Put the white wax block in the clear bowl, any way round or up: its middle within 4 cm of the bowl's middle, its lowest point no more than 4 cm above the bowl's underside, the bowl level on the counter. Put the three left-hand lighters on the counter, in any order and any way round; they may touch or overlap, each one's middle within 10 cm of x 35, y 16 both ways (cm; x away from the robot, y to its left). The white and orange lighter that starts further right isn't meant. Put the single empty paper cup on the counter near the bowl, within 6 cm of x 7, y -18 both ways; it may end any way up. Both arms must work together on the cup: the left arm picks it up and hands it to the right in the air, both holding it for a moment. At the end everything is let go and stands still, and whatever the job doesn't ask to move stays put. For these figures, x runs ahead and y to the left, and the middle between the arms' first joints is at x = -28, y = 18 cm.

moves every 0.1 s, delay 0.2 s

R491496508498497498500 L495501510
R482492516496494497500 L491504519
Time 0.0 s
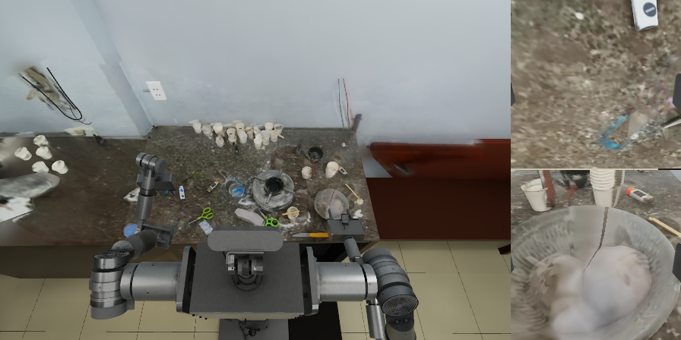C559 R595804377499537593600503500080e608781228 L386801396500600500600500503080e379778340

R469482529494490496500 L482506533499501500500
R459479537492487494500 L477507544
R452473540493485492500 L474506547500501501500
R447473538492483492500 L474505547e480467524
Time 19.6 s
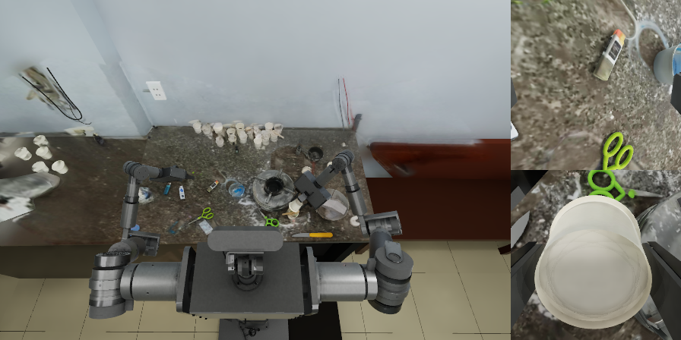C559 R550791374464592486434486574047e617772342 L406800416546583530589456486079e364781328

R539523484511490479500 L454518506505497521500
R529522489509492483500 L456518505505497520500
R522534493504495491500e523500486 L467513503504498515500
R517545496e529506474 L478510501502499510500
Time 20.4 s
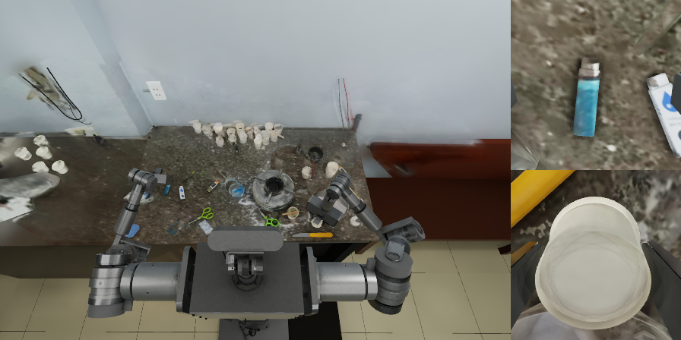C559 R572818367499600500420499560046e635773331 L377809421505590543600500490079e356781322

R502513499 Le505502501
R502509499 Le506503501
R501504499
hold
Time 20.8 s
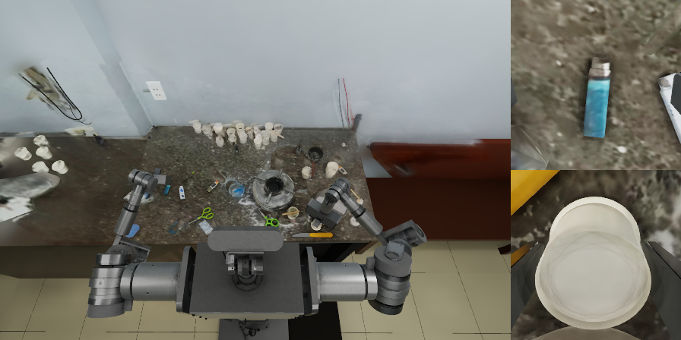C559 R573825366499600500420500560046e636775327 L377809421504590544599500490079e356782322

hold
hold
R500501500500500500522 L503512498499505500472
R500501500500500500522 L504525496499510500472
R500493499500500499507 L502531495499506500491
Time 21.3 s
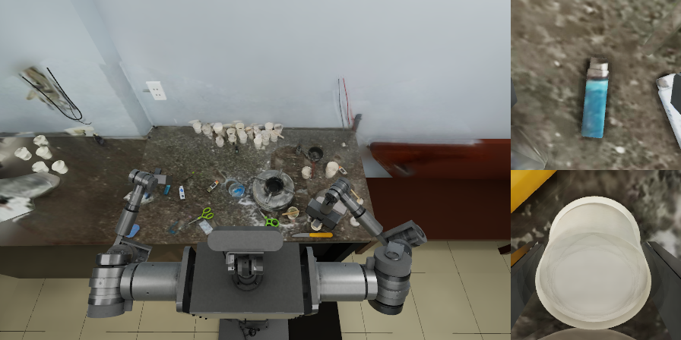C559 R573825366499600500420500560060e636775327 L378811421506590543599500487060e356782320

R499485499 L500534495
R498474500 L501526497
R498466500 L501519497
R497463502501501501500 L501513499
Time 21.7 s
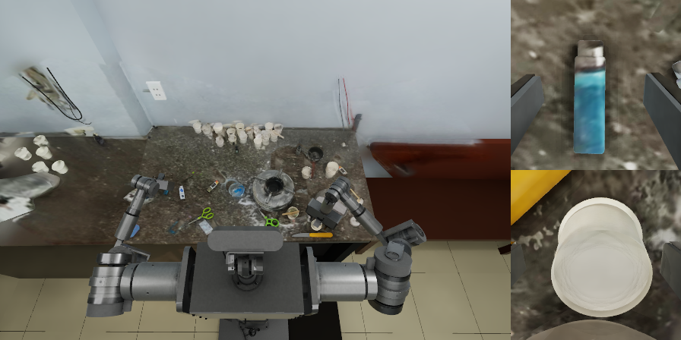C559 R573820365501600499420501560068e635774330 L378823419508590542598500481050e356784316

R496463502 L500509499
R497471502 L500504499
R497479502
R499489501
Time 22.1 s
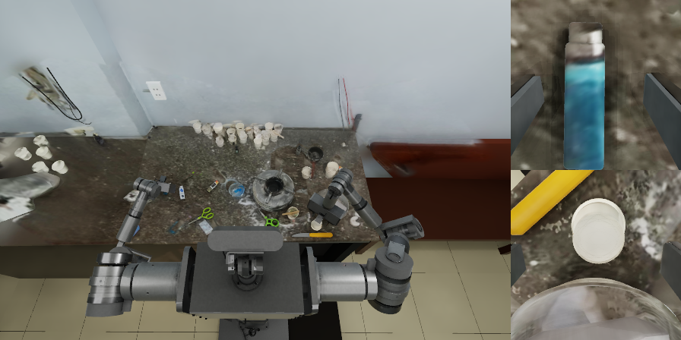C559 R573805365500600499421501561068e633770336 L378827419508590542598500481050e356785314

R499496501
hold
hold
hold
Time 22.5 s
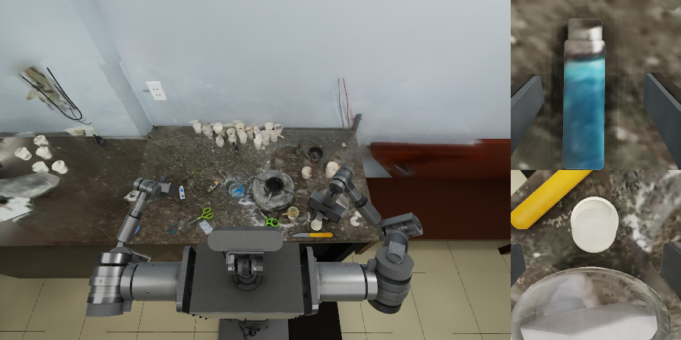C559 R572802366500600499420500561068e632769338 L378827419508590542598500481050e356785314

L500500501500500500460
L500500500500500500460
L500500500500500500469
L500500500500500500482
L500499500500500500482
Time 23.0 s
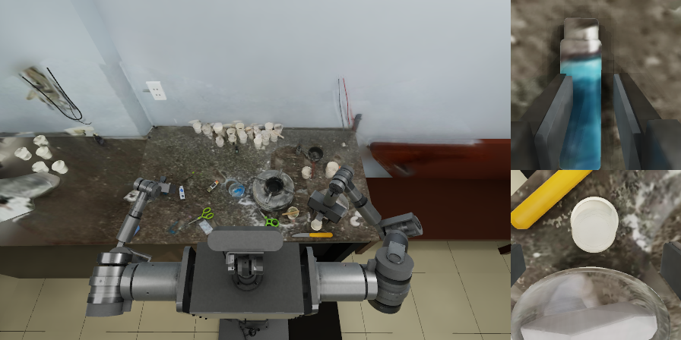C559 R572802366500600499421500561068e632769338 L378827419508590542598500481020e356785314

L500500500500500500482
L502485501
L503471500
L508461503
L511460504
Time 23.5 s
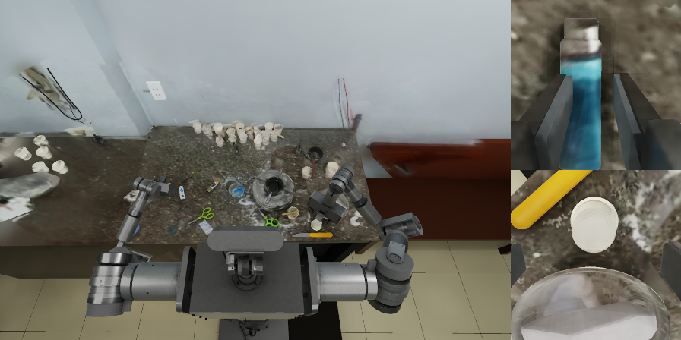C559 R572802366500600499421500561068e632769338 L379822418508591541598500481020e356784316

L508476505
L503492503
hold
hold
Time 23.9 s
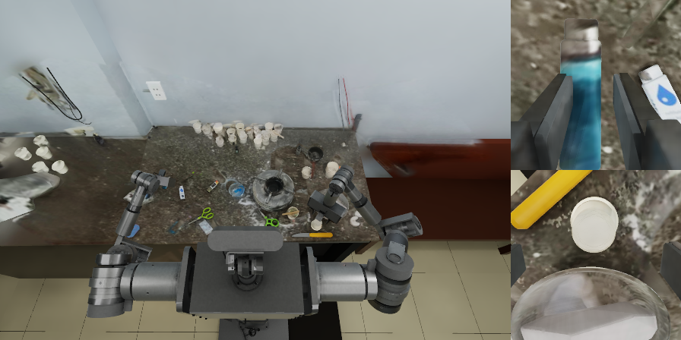C559 R572802366500600499421500561068e632769338 L382811420508590542598501481020e357782321

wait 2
L512499502500502500490
L523498505500505500490
L541496508500509500490
L555494510500511500490
L561493511501513499490
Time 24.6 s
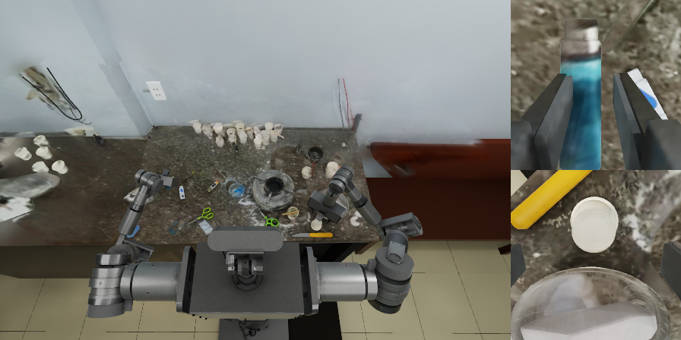C559 R572802366500600499421500561068e632769338 L391811421510591541597501474020e361782325

L562493512501513499490
L562493512500513500490
L564492512500513500490
L563492512501513499490
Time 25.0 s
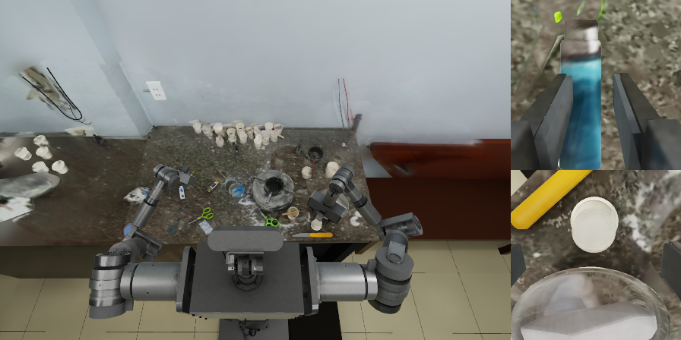C559 R572802366500600499421500561068e632769338 L416810425518591538590500457020e371780335

L563493512501513499490
L562493511500513500490
L562492511500513500490
L562492512501513500490e539483522
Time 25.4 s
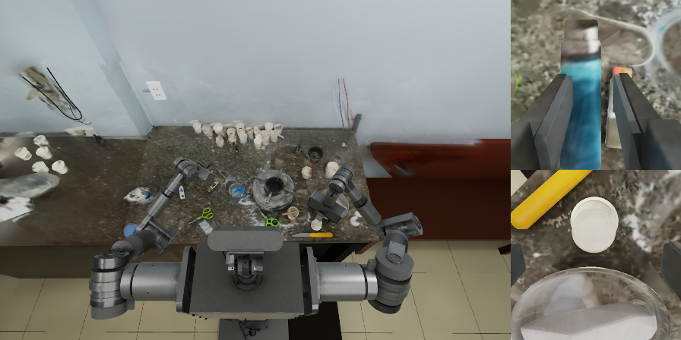C559 R572802366500600499421500561068e632769338 L442808429525591534580500440020e384775345

L563493512500512500490e539480521
L563501510500513499490
L561506511501515499490
L548521509500510500490
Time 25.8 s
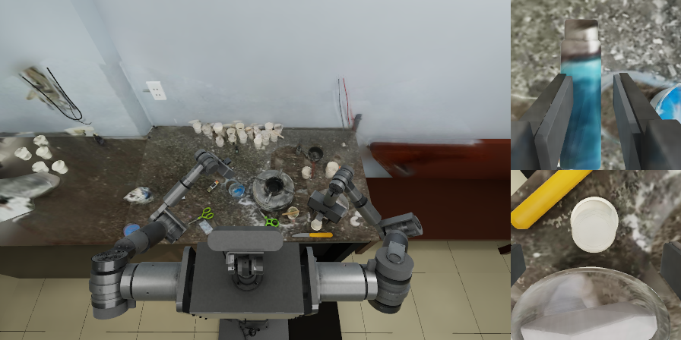C559 R572802366500600499421500561068e632769338 L469807434532590529567500426020e399768353

L536534506500506501490e519486508
L520534501500504500490e506493504
L503531501
L499524500
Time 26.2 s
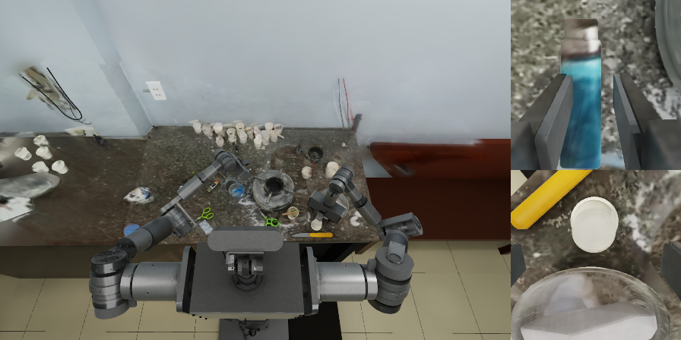C559 R572802366500600499421500561068e632769338 L486818437535590525557500418020e408763357

L500518498
L500512499e495496504
L500508499e494494506
L497504501
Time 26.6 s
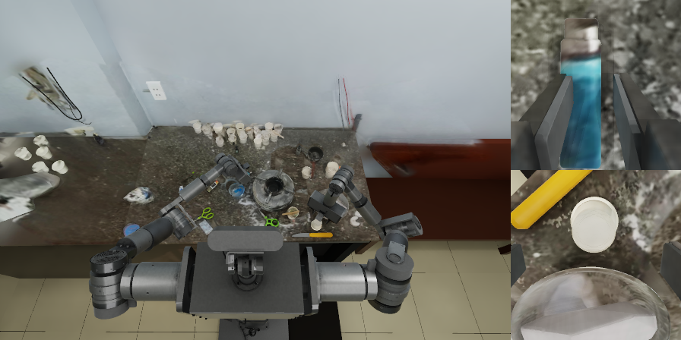C559 R572802366500600499421500561068e632769338 L487826436536590524557499418020e407763357

L498500501
hold
hold
hold
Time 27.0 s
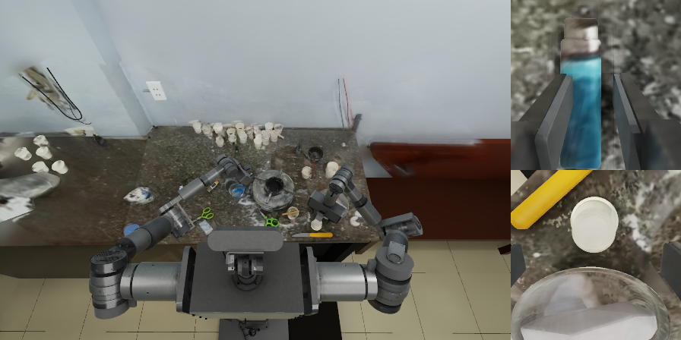C559 R572802366500600499421500561068e632769338 L486827437536590525557500418020e406762357

hold
L500500501500500500532
L500500501500500500532
L500488500500496500522
L500477500500491500500
L491464498500484500500
L481455495500478500500e487501501
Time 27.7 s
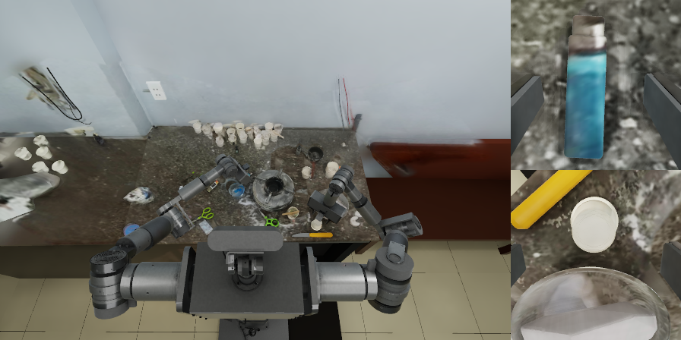C559 R572802366500600499421500561068e632769338 L485823437533590527563500422050e405762357

L465464490501478500500e476509495
L450476488501479500500
L444491484500480499500
L440500484500481500500
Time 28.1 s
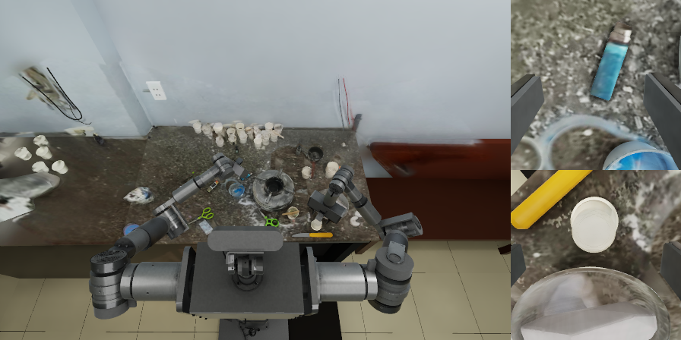C559 R572802366500600499421500561068e632769338 L471807433522590537586500448050e398766355

L440505483500482500500
L439505483500481500500
L440506482499481500500
L441505482499482500500
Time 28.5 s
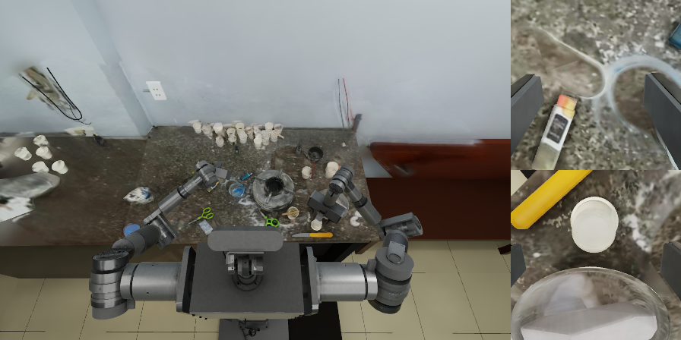C559 R572802366500600499421500561068e632769338 L445807427511590542597500475050e385774347

L440505483500482501500
L440504483500481500500e483515474
L443505483499481500500e486514474
L446505483499482500500
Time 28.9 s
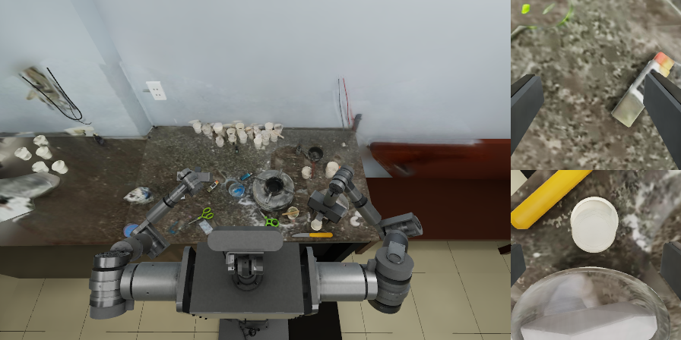C559 R572802366500600499421500561068e632769338 L419808420499590543600500504050e375780337

L456503487500487500500
L467503491500490500500
L479502494500493500500
L487501495500496500500
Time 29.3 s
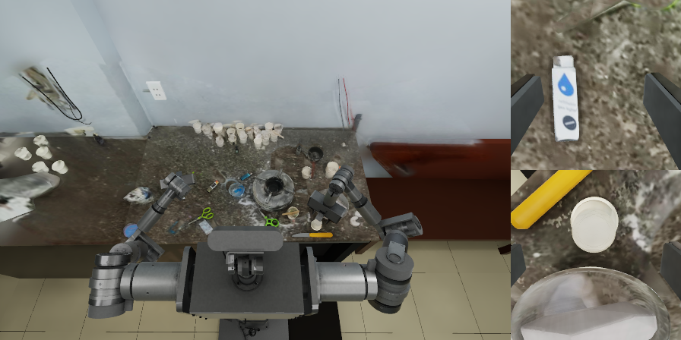C559 R572802366500600499421500561068e632769338 L401810415490590541597499525050e370783330

L494501498
L498501500
hold
hold
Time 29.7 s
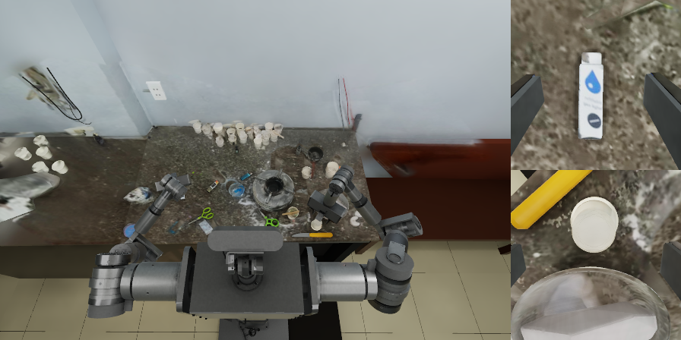C559 R572802366500600499421500561068e632769338 L397810414488590541596499528050e368784327

hold
L502512499
L503524498
L501531496
L501533497
L500527497
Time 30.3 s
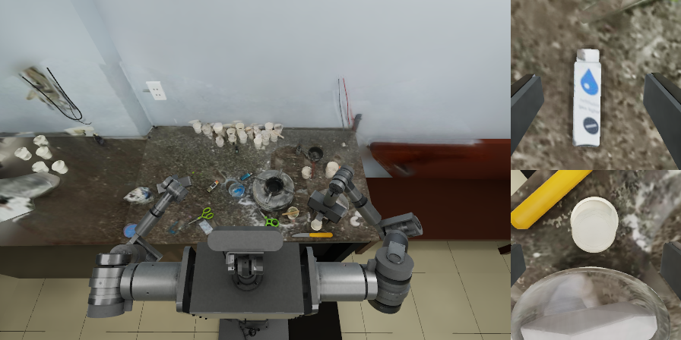C559 R572802366500600499421500561068e632769338 L398817414489590542596499528050e368786324

L500520497
L500512499
L500509499
L500504499
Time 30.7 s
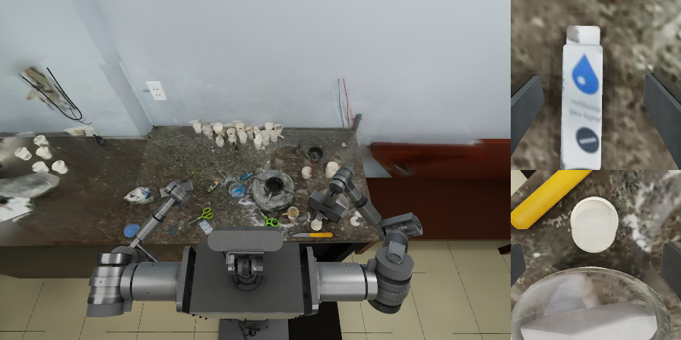C559 R572802366500600499421500561068e632769338 L398826413489590541596499528050e368788320

hold
hold
hold
L500500500500500501460
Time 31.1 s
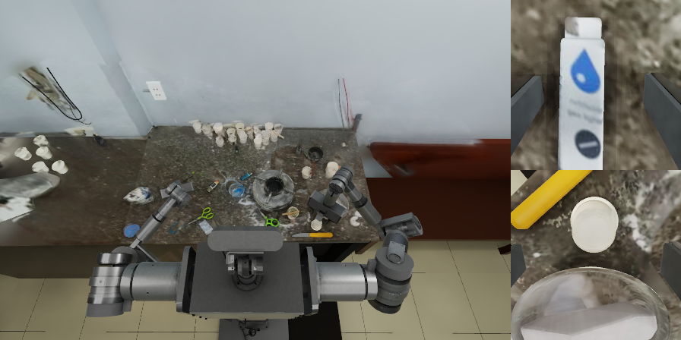C559 R572802366500600499421500561068e632769338 L398827413489590541596499528050e368788320

L500500500500500501460
L501500500500500500469
L500500500500500500480
L500500500500500500480
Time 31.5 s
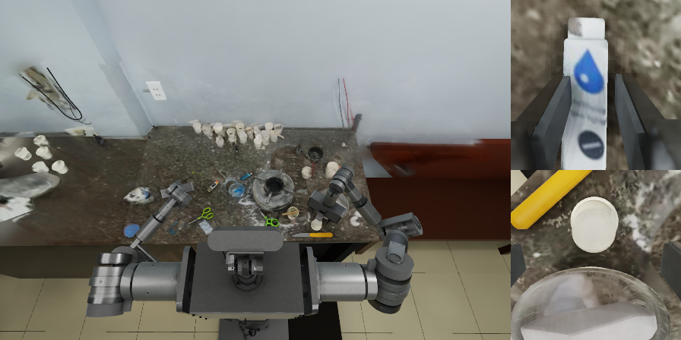C559 R572802366500600499421500561068e632769338 L398827413488590541596500528022e368788320

L500500500500500500480
L501485501
L503471501
L508463505
L512461507
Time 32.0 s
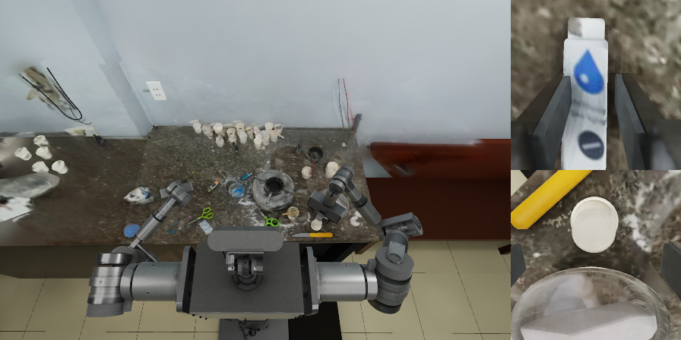C559 R572802366500600499421500561068e632769338 L398822412487591540596501529022e369787322

L509476506
L504491504
hold
hold
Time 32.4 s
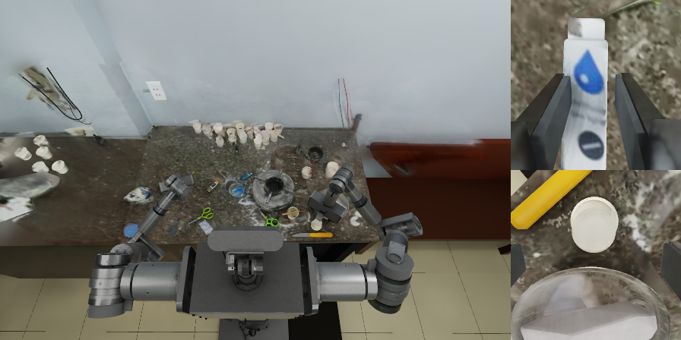C559 R572802366500600499421500561068e632769338 L401812414488590541596500529022e371784329

hold
L512499505500505500490
L522498509500510500490
L538495516500517500490
L550493522500522500490
L556491526500524500490
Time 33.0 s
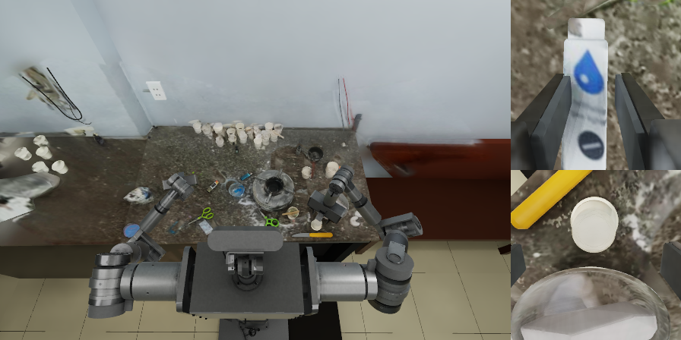C559 R572802366500600499421500561068e632769338 L410812418494591542599500514021e373782333

L557491526500525500490
L558490526501525499490
L556491526501524500490
L556491526500524500490
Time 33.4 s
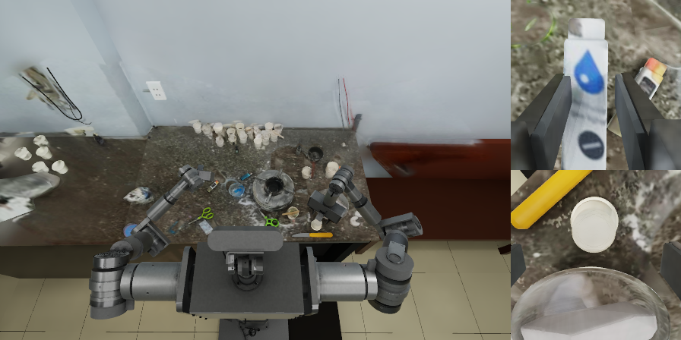C559 R572802366500600499421500561068e632769338 L435809428510591541597500476021e380775344

L558490526500525500490
L558492526501524500490e535472528
L557495526500522500490e538469526
L555502522500524499490
